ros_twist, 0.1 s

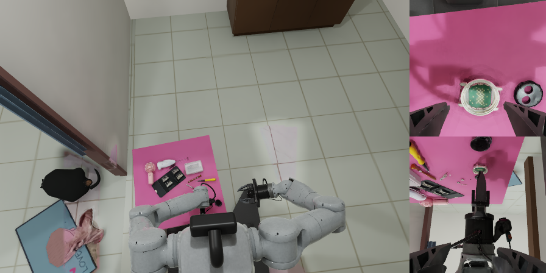R 230 -175 207, 0 91 -42, -100 1 1, 44. L 222 35 40, 0 0 -100, 0 100 0, 51. Camera 23 14 1504, 40 -2 -92, -8 -100 -2

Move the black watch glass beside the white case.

right_twist: {linear: {x: 0.000, y: 0.000, z: 0.000}, angular: {x: 0.00, y: 0.00, z: 0.00}}
right_gripper: {position: 0.044}
left_twist: {linear: {x: 0.018, y: -0.038, z: -0.003}, angular: {x: -0.06, y: -0.01, z: 0.24}}
left_gripper: {position: 0.051}
